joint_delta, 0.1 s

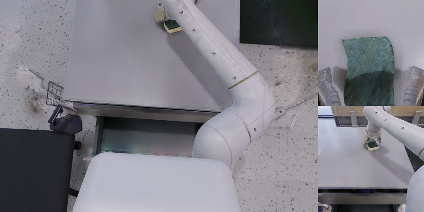R joints 8 28 34 57 -22 80 20, 688 -28 19, 33 10 -94, 28 -96 0, 114. Camera 154 -5 917, 21 1 -98, 5 -100 0

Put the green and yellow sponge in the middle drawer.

R500501502502500498503499
